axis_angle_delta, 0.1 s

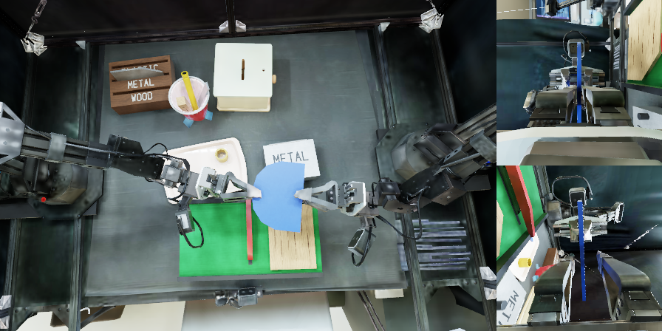R -97 -120 216, 7 100 0, 2 0 100, 28. L -89 -36 212, -35 -94 -1, 0 1 -100, 5. Camera -168 -18 852, 21 -1 -98, -6 -100 -1

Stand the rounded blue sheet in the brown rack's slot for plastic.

right position: -0.5 -2.9 -1.2; rotation: -0.45 -0.82 0.36 2.5; gripper: 3.0
left position: 1.1 1.2 0.6; rotation: 0.17 0.38 0.91 1.4; gripper: 0.0
